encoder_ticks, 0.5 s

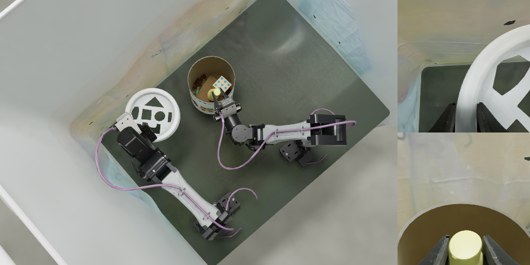R joints 50 87 38 46 65 -2, 344 -50 256, 97 -25 -2, -25 -97 8, 25. L joints 5 93 103 -59 4 5, 423 258 333, 67 -1 -74, -2 -100 0, 16. Camera 182 172 1480, 8 -7 -99, -64 -77 0
2622,3042,2480,2577,2789,2025,25,2109,3102,3220,1380,2099,2102,16

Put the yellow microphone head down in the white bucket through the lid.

2622,3040,2476,2607,2794,2026,10,2109,3102,3220,1380,2099,2102,0
